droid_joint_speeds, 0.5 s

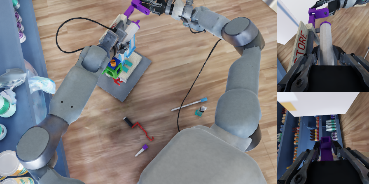R joints -11 32 -74 39 162 -35 -61, 626 -494 360, 89 47 0, 0 0 -100, 34. L joints -16 -89 71 -66 -66 30 12, 538 -306 365, 21 -66 -72, -98 -17 -14, 43. Camera 116 44 1433, 19 -20 -96, -72 -69 0

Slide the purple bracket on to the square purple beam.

[-0.04, -0.07, 0.15, 0.17, -0.04, 0.09, 0.13, 1.00, 0.00, 0.00, 0.00, 0.00, 0.00, 0.00, 0.00, 1.00]
